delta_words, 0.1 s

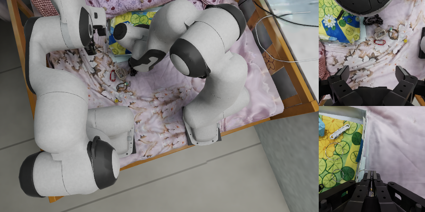R -50 1135 457, 32 94 10, 27 0 -96, 3. L -270 875 402, -2 100 -1, 12 -1 -99, 85. Camera 1214, 0 99 16, 100 0 0

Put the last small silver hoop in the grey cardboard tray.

R right 7 up 45 away 30 cw 2 close 3
